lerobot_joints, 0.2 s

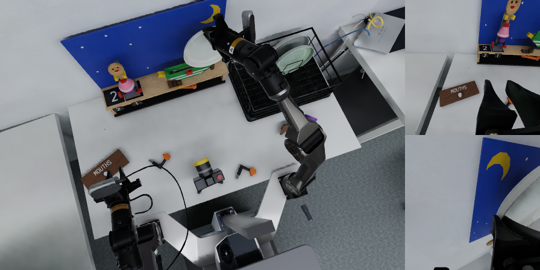R joints 22 105 -129 -1 52 94, 494 -98 448, 85 33 -40, -39 -11 -91, 4. L joints 0 28 -32 4 35 -5, 215 307 266, 89 5 -45, 5 -100 -1, 31. Camera 23 72 1080, 26 -8 -96, -32 -95 0
{"right_j1.pos": 22.0, "right_j2.pos": 105.1, "right_j3.pos": -129.0, "right_j4.pos": -1.3, "right_j5.pos": 51.6, "right_j6.pos": 93.8, "right_grip.pos": 4, "left_j1.pos": -0.1, "left_j2.pos": 28.1, "left_j3.pos": -31.9, "left_j4.pos": 4.5, "left_j5.pos": 34.9, "left_j6.pos": -5.1, "left_grip.pos": 30}

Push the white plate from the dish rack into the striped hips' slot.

{"right_j1.pos": 26.0, "right_j2.pos": 110.2, "right_j3.pos": -135.4, "right_j4.pos": -6.3, "right_j5.pos": 49.1, "right_j6.pos": 101.8, "right_grip.pos": 0, "left_j1.pos": -0.1, "left_j2.pos": 28.1, "left_j3.pos": -31.9, "left_j4.pos": 4.5, "left_j5.pos": 34.9, "left_j6.pos": -5.1, "left_grip.pos": 31}
